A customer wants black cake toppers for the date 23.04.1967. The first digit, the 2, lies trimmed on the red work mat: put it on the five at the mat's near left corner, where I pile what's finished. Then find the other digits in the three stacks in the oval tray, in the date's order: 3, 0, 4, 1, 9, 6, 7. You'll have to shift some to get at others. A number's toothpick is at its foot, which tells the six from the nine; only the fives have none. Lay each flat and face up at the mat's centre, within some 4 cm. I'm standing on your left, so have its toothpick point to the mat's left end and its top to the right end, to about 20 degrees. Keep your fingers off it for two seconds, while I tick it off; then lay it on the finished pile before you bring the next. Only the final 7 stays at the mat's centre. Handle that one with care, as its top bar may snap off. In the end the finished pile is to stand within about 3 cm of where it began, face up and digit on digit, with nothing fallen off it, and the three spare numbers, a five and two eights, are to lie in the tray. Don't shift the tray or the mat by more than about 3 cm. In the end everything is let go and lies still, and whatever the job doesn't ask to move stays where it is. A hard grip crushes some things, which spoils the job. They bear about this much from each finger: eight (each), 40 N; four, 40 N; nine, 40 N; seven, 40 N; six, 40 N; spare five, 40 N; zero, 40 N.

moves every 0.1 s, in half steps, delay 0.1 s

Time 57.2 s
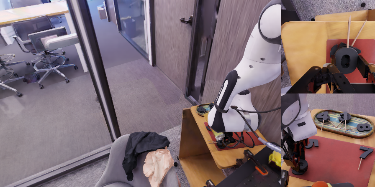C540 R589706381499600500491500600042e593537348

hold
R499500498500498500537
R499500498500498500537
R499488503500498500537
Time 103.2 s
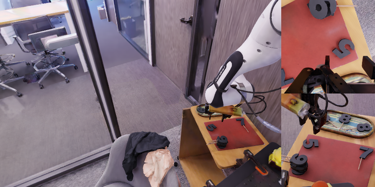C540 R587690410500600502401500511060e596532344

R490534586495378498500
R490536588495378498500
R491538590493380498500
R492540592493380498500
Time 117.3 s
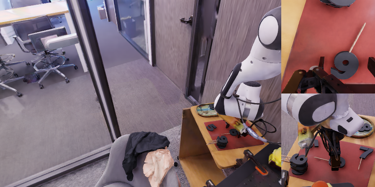C540 R612711397500600500455500589066e600545355

R500498500500500500460
R500498500500500500460
R500498500500500500460
R500488500500500500460
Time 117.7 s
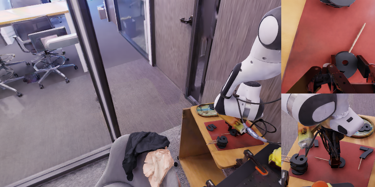C540 R612711398500600500455500589042e600545355

R499476498500500500460
R496454495500500500460
R492434490
R470416474
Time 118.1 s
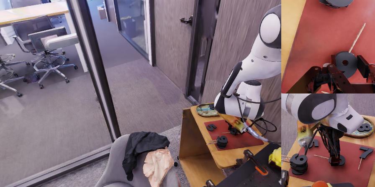C540 R611707398501600501454499589042e599541352

R449406456
R415412432495504504490
R392424413495504504490
R388456408495506504490
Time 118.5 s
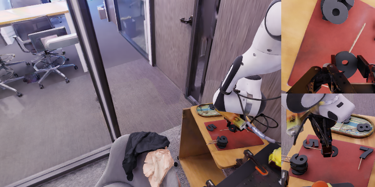C540 R602696392501600502452499588042e593533343

R395484409494506502490
R429510436496506501490
R457530462500506500490
R485536486500508500490
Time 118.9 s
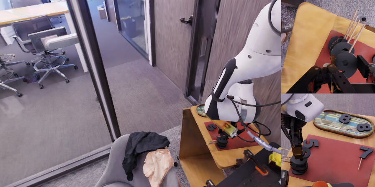C540 R587694379499600500452500587042e588528337

R498540501499508498490
R505536509499508498490
R504528511500506500490
R499524515500506500490
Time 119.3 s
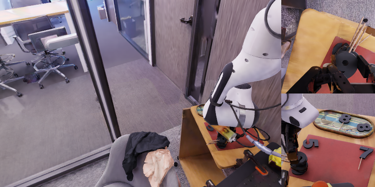C540 R587697378500600500452500588042e587530339

R498520518500506500490
R498518518500506500490
R498518518500506500490
R497516516
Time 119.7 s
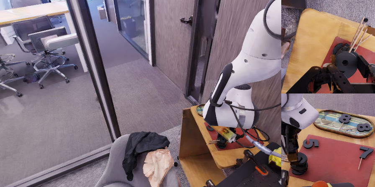C540 R587697378500600500453500588042e587531340

R498514511
R498510507
R499504503
hold
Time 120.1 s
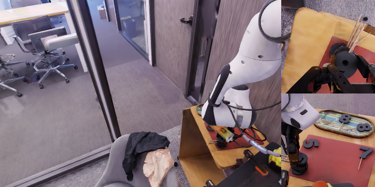C540 R587700380500600499455501589042e587532341

R500496500
R499494498
R499494498
R499494498
R499494498
R499494498
R499494498
R499494498
R499494498
R499494498
R501496497
R501496496
R502498495
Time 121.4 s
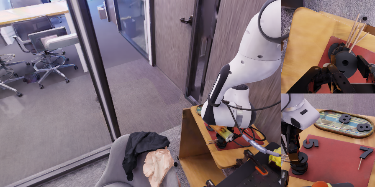C540 R587699381500600500455500589042e587532342

R502498495
R501500496
hold
hold
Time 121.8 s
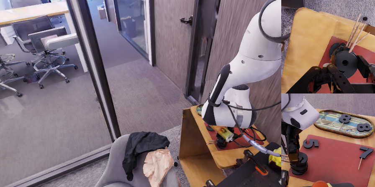C540 R587699380500600500455500589042e587532341

hold
hold
R500500500500500500530
R500500500500500500530
R503488501500500500530
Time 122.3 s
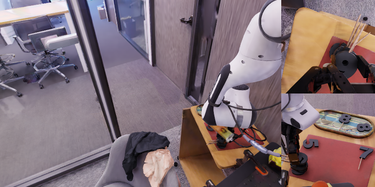C540 R587699380500600500455500589049e587532341

R503476503500500500522
R526466519500490500512
R547462530498482501500
R576470550496462501500
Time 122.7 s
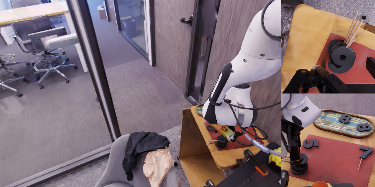C540 R591695383501600501450499587071e590530340

R601478565496444501500
R622494585496426501500
R638510600496414501500
R645530607494408502500
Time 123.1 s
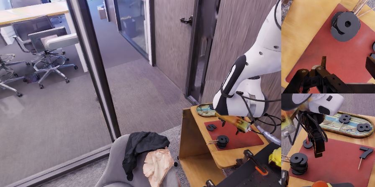C540 R608692394501600502423499564071e599530341

R646548610494406502500
R628576602494420500500
R611596595494434502500
R572606573494456502500
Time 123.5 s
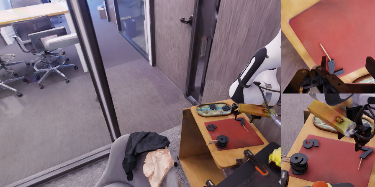C540 R627695406501600502406500533071e610535346

R542608553494474502500
R516594535494486502500
R504580524496490501500
R500558519496492501500
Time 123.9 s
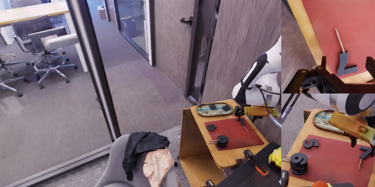C540 R632706411500600500403500525071e615543353

R504540518498494501500
R507530514
R506524513
R506524511
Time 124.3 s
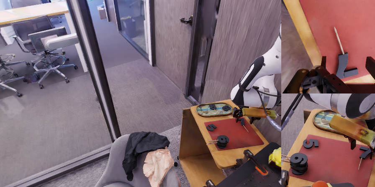C540 R631708412500600500403500524071e615547355

R505524509
R505524507
R506520504
R503512503
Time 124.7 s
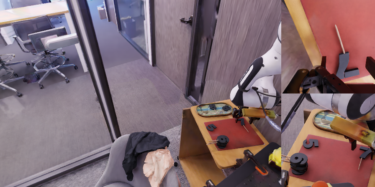C540 R632710413500600500403500523071e616548356

R503504501
hold
R497494499
R497494497
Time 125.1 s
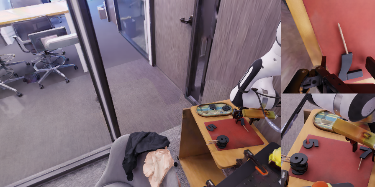C540 R632711413500600500403500522071e616550357

R497494497
R497494497
R499494496
R499494496
R499494496
R499494496
R497494497
R497494497
R499496496
R499496496
R499498496
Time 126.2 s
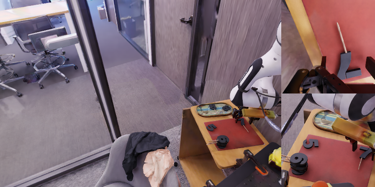C540 R632711413500600500403500522071e616549357

R499500496
R499500496
hold
hold
hold
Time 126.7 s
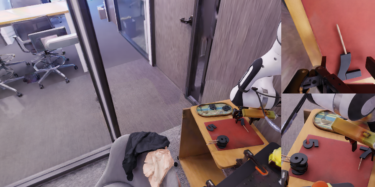C540 R632711413500600499403500523071e616549357

hold
R500500500500500500460
R500500500500500500460
R500500500500500500460
R500500500500500500460
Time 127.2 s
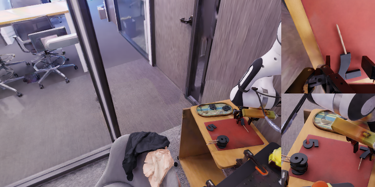C540 R632711413500600499403500523049e616549356

R500500500500500500460
R500500500500500500462
R500500500500500500472
R500500500500500500482
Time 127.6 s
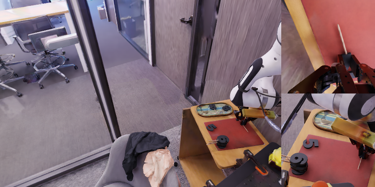C540 R632711413500600499403500523018e616548356

R500488500500500500483
R500476500500500500483
R487462492500516500483
R474452481500532500490
R463456473500556500490
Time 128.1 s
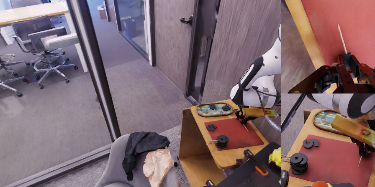C540 R631707413499600500404499528018e615546355

R457462468497574499490
R459472466497584497490
R462480469497590497490
R464488470499592496490
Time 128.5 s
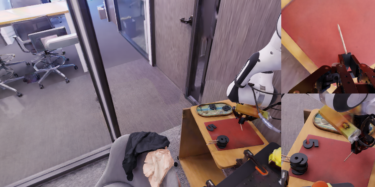C540 R624703408498600500421499562018e609541352

R467492473499592496490
R470496474499592496490
R471498476501592496490
R471500476501594496490
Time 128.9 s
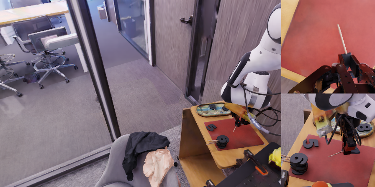C540 R617703403498600499463500593018e601540351

R471504478501594496490
R469512479500588494490
R469522479502582493490
R480532486502556493490
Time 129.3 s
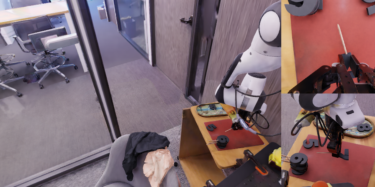C540 R611704399496600498501502600017e596540351

R492540494503534490490
R505544502503518490490
R511544509503510490490
R513536514504508492490
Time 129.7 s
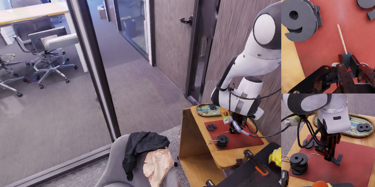C540 R608707395497600498513502599017e594541351

R514528521504506494490
R513522525504506494490
R511518526504506494490
R511518526504506494490
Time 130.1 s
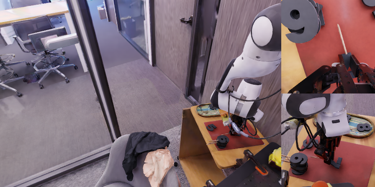C540 R609708395498600498513502599017e593543352

R511518526504506494490
R511518519504504494490
R509514514
R505510507
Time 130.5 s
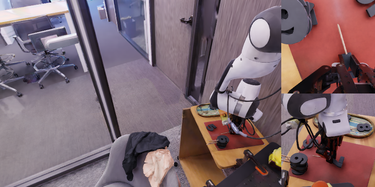C540 R610710398500600500516500599017e593544353

R501504502
hold
R498496501
R498496501
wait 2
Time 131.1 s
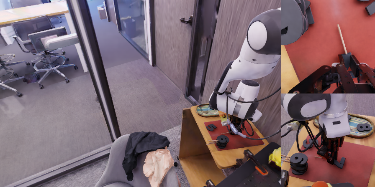C540 R610711398501600500516500599017e593546354

hold
hold
R501498497
R501498497
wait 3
R499496498
R499496498
R499496496
R499498496499500503540
R499498496499500503540
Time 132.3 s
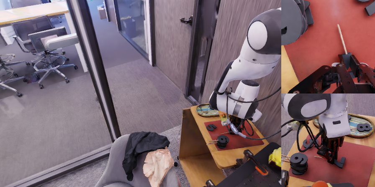C540 R610711398500600500516500599018e593546354

R497484499498500501540
R496472499500500500540
R475458507498490501540
R455446509498482501532
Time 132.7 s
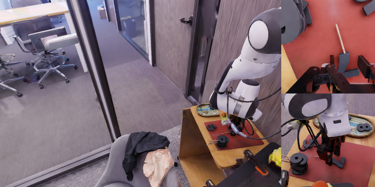C540 R609708400500600501513499599060e591544353

R417452518496462501523
R390460525496444501513
R378486527496436501500
R380510533497434499500
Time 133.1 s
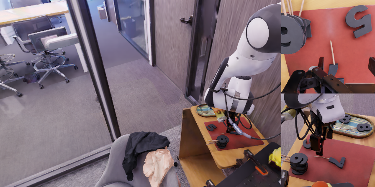C540 R594703404500600501487499599078e586541349

R412532528497450499500
R443550524496468499500
R474560517496482499500
R494560515495488498500
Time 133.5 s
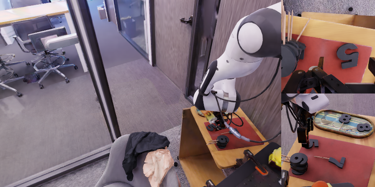C540 R584705406499600501473498596078e581543349

R502548512496490499500
R502534512497492499500
R499524511498494501500
R498518511
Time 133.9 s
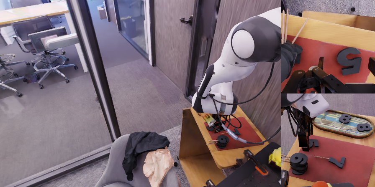C540 R584709407500600500472500596078e580546351

R499516509
R499516509
R499516504
R499512503
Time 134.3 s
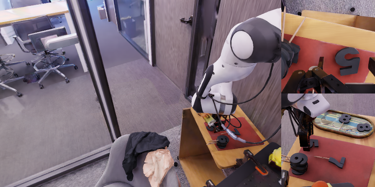C540 R584710408500600500470500595078e580548352

R498508501
R496502499
R496498499
R497496499
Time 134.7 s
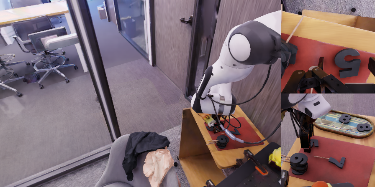C540 R584712408500600500469500595078e580549353

R499496498
R499496498
R499496498
R499496498
R499496498
R499496498
R499496498
R499496498
R499496498
R499496498
R499496498
R499496498
R499496498
R501496497500500500460
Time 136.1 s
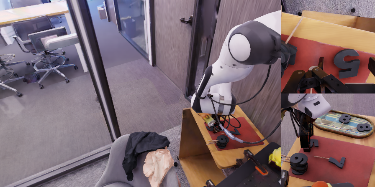C540 R584711408500600500470500595078e580549353

R501498497500500500460
R501498497500500500460
R502498495500500500460
R502500495499500498460
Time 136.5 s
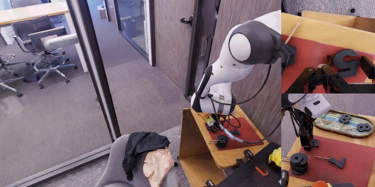C540 R584711408499600500470500595045e580549353

R502500495499500498460
R502486499500500500460
R503472501500500500460
R510456524500500500460
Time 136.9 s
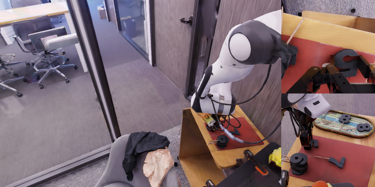C540 R584710408500600500470500595045e580548352

R519444544
R533446582
R542454615
R551472647
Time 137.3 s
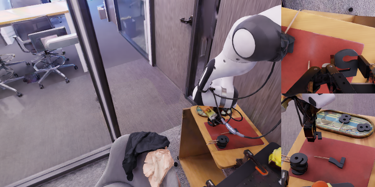C540 R587702416499600500470500595045e581545351

R560492668
R564520673
R565548670
R554574638500500494490
